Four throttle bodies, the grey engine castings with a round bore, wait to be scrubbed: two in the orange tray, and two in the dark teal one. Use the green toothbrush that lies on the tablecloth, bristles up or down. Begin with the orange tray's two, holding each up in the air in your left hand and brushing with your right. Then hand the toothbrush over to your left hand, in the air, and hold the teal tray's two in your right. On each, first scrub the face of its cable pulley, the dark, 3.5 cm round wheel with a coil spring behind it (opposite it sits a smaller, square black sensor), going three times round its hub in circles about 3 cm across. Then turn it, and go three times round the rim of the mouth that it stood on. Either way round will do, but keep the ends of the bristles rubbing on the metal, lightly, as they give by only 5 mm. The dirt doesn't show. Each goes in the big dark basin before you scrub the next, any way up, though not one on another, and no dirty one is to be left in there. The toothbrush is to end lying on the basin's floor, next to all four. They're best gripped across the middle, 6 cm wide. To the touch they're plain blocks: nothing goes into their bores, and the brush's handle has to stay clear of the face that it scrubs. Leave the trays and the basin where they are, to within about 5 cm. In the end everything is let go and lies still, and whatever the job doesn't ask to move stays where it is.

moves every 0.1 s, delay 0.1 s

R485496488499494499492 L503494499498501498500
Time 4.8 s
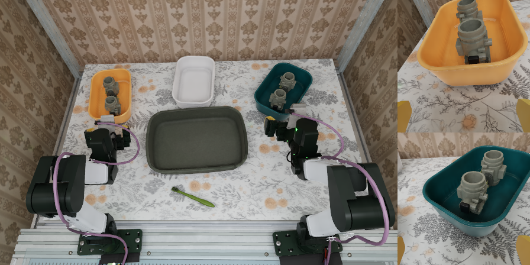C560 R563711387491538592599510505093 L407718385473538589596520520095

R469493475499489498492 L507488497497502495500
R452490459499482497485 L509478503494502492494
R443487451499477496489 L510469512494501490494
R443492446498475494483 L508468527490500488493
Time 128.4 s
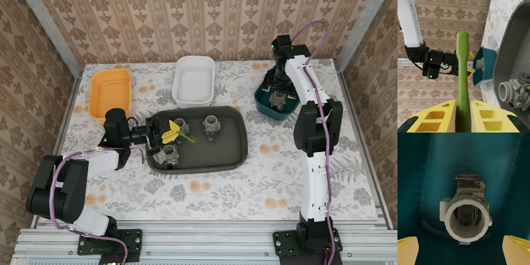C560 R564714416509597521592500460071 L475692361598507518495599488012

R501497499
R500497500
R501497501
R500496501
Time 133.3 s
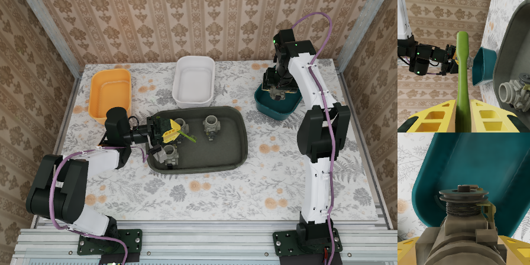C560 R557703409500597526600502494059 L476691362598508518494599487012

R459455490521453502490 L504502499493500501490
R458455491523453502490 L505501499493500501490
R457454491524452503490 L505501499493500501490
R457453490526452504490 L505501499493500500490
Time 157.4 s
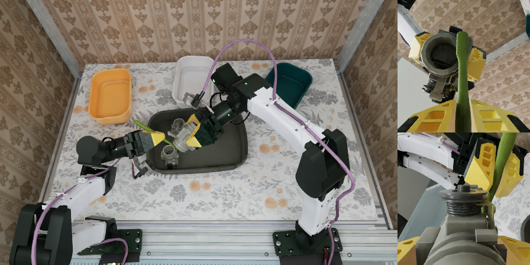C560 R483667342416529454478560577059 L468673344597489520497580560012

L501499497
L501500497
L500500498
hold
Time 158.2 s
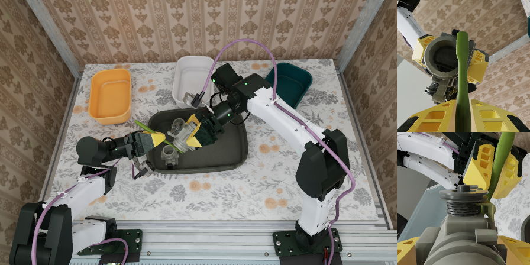C560 R483666342416529454478560577059 L469672343598489517499579561012

L504492490504503500490
L509484479508505499490
L505477476512504498490
L499474479513500498490
L489477489512495498490
L485479495511492499490
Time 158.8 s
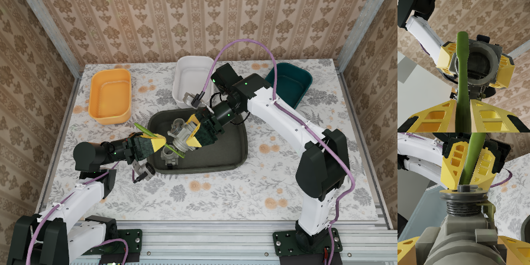C560 R483666342416529454478560577059 L469665336598485513501570572012

L482488505507490499490
L481494512503489500490
L484506520496490500490
L487513524492492500490
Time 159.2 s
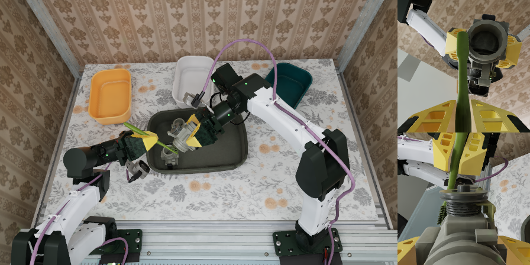C560 R483666342416528454478560577059 L464663339596484522494567574012

L496520523489496500490
L502524521486500500490
L508522513488503500490
L513519506490505500490
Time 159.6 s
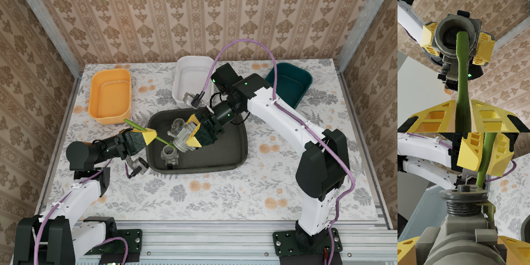C560 R483666342416528454478560577059 L464670345596488524494576565012

L517510496494507500490
L518504490498508500490
L514493484503506499490
L510486481506505499490
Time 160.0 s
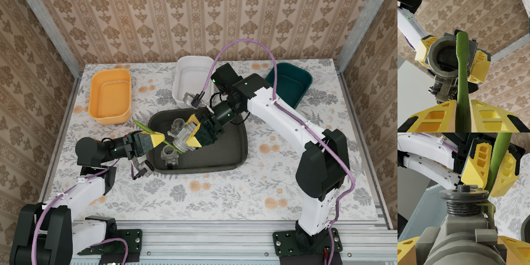C560 R483666342416528454478560577059 L469672342598489515500579562012

L502479483510501498490
L495476485512498498490
L489478491511494498490
L484479496511491498490
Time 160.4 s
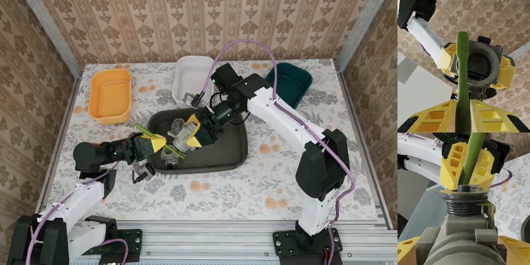C560 R483666342416528454478560577059 L469666336598485512502571570012

L481487506507489499490
L480495513503488500490
L484506520496490500490
L488512523493492500490
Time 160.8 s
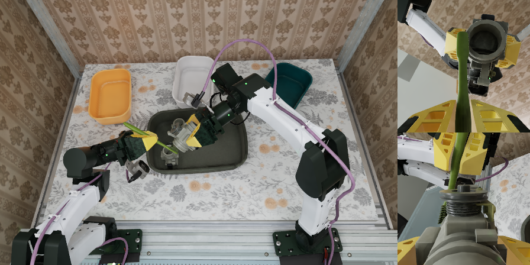C560 R483666342416528454478560577059 L464663339596484522494567574012

L496520522489497500490
L502524521487499500490
L508523514488502500490
L513519506490505500490
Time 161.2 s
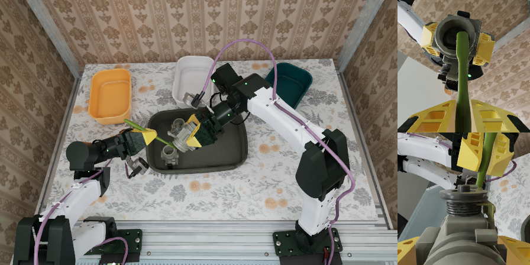C560 R483666342416528454478560577059 L464670344596487524494576565012

L516511497494507500490
L517505491497507500490
L514493484503506499490
L511486480506505499490
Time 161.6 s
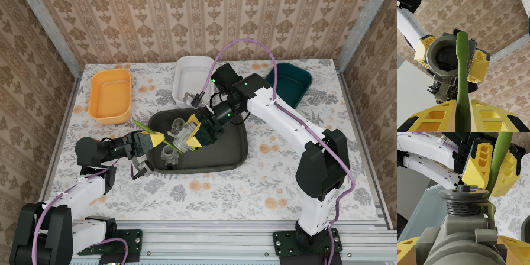C560 R483666342416528454478560577059 L469672342598489515499579561012

L502479482510501498490
L495476485512498498490
L489479493511494498490
L484480497510491498490
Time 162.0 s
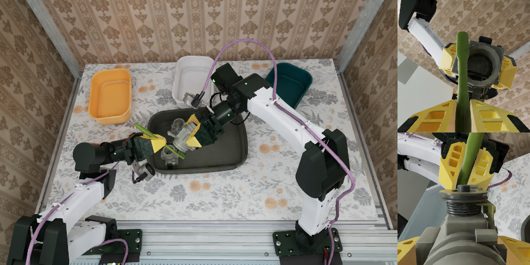C560 R483666342416528454478560577059 L469666336598485512502571570012

L481487506507489499490
L480493512503488499490
L484505520497490500490
L487512523493492500490
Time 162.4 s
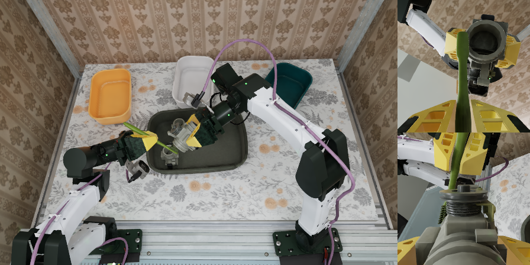C560 R483666342416528454478560577059 L464663339596484521495567574012

L496519522489496500490
L502523520487499500490
L509522513488503500490
L513521507489505500490
